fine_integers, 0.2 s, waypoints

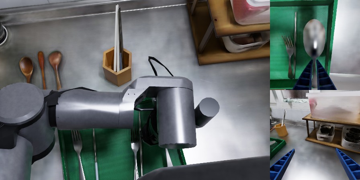R 246 -409 204, 90 37 -25, 38 -93 -1, 101. L 247 -64 69, 0 0 -100, 10 -100 0, 9. Camera 140 28 841, 31 -4 -95, -12 -99 0
24617,-40924,20357,-22659,-4389,-17576,10100,24671,-6417,6949,31347,1545,52,851

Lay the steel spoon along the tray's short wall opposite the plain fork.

24617,-40924,20357,-22659,-4389,-17576,10100,24530,-6513,6283,31355,1481,39,0
